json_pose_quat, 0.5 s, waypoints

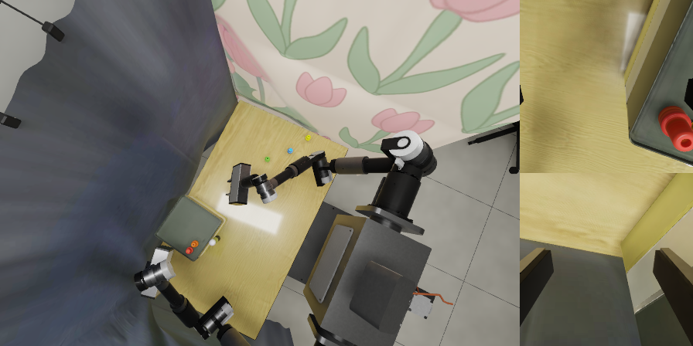R 502 -64 192, 38 24 -89, -35 93 10, 50. L 567 296 294, 6 10 -99, 20 -98 -9, 81. Camera 353 -54 1359, 5 -11 -99, -90 -43 0
{"right": {"position": [0.502, -0.064, 0.192], "rotation": [0.215, -0.161, 0.959, 0.089], "gripper": 0.050}, "left": {"position": [0.567, 0.296, 0.294], "rotation": [0.046, -0.993, -0.100, -0.032], "gripper": 0.081}}

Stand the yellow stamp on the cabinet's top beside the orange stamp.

{"right": {"position": [0.474, -0.206, 0.117], "rotation": [0.203, 0.214, 0.955, -0.011]}, "left": {"rotation": [0.047, -0.993, -0.100, -0.031], "gripper": 0.082}}
